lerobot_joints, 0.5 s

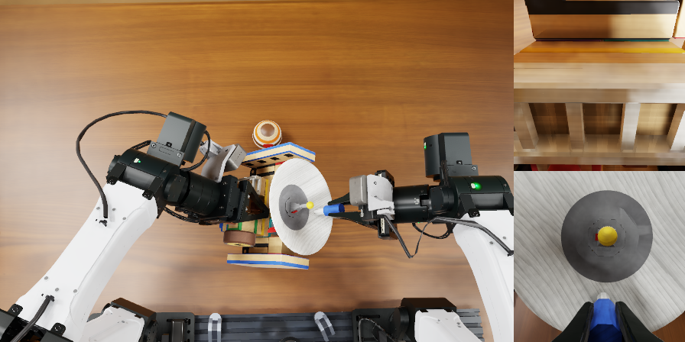R joints -1 67 49 -63 -61 -85, 191 -102 205, 6 88 -47, 100 -4 6, 17. L joints -21 79 58 -56 45 -19, 192 41 177, -13 -72 -68, -10 -67 73, 63. Camera 33 30 903, 31 0 -95, -2 -100 0
{"right_j1.pos": -1.0, "right_j2.pos": 67.3, "right_j3.pos": 48.8, "right_j4.pos": -62.8, "right_j5.pos": -61.2, "right_j6.pos": -85.2, "right_grip.pos": 18, "left_j1.pos": -20.8, "left_j2.pos": 78.5, "left_j3.pos": 57.6, "left_j4.pos": -56.3, "left_j5.pos": 45.2, "left_j6.pos": -18.8, "left_grip.pos": 66}

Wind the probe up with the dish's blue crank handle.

{"right_j1.pos": -0.4, "right_j2.pos": 74.1, "right_j3.pos": 54.7, "right_j4.pos": -61.3, "right_j5.pos": -61.7, "right_j6.pos": -85.4, "right_grip.pos": 3, "left_j1.pos": -21.2, "left_j2.pos": 78.6, "left_j3.pos": 57.3, "left_j4.pos": -56.9, "left_j5.pos": 45.4, "left_j6.pos": -17.6, "left_grip.pos": 55}
